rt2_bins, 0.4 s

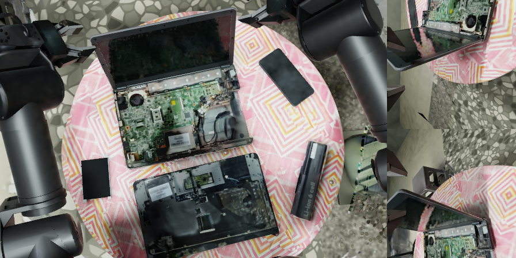R 586 -181 249, 30 63 -72, -94 32 -11, 46. L 583 181 245, 33 -60 -73, 93 35 13, 47. Camera 182 17 1031, 20 -4 -98, -19 -98 0

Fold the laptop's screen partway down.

0 129 129 128 128 127 128 144 128 128 128 127 127 128 144
